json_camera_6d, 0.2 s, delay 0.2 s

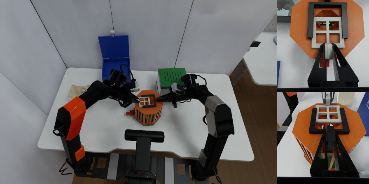R 111 40 868, -97 20 16, -8 -84 53, 12. L -2 45 857, 74 31 60, 10 83 -55, 11. Camera 933, 0 -55 -84
{"right": {"position": [0.111, 0.040, 0.868], "rotation": [-0.244, -0.500, -0.831, -0.082, -0.843, 0.532], "gripper": 0.012}, "left": {"position": [-0.002, 0.045, 0.857], "rotation": [0.667, -0.467, -0.581, 0.098, 0.828, -0.552], "gripper": 0.011}}

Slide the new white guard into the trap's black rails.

{"right": {"position": [0.110, 0.043, 0.871], "rotation": [-0.250, -0.512, -0.821, -0.081, -0.834, 0.545], "gripper": 0.000}, "left": {"position": [0.017, 0.043, 0.858], "rotation": [0.660, -0.463, -0.592, 0.094, 0.832, -0.547], "gripper": 0.000}}
